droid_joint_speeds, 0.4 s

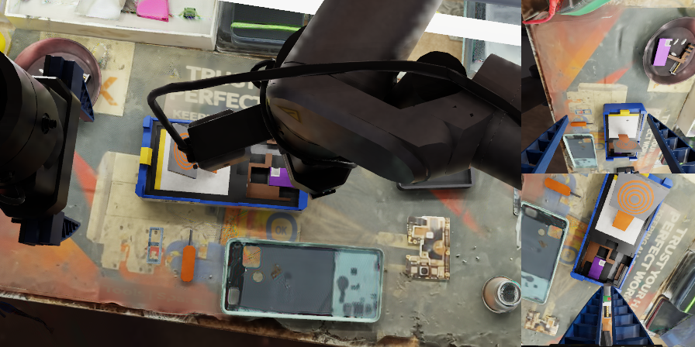R joints -117 -46 93 -90 64 -74 41, 381 -26 70, -1 9 -100, 90 43 3, 9. L joints -111 82 -87 -117 -65 -77 119, 321 178 98, 0 -9 -100, 100 6 0, 100. Camera 206 -12 789, 19 3 -98, 14 -99 0

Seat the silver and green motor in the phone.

[0.04, 0.28, 0.01, 0.24, 0.02, 0.09, 0.90, 1.00, 0.00, 0.00, 0.00, 0.00, 0.00, 0.00, 0.00, 0.00]
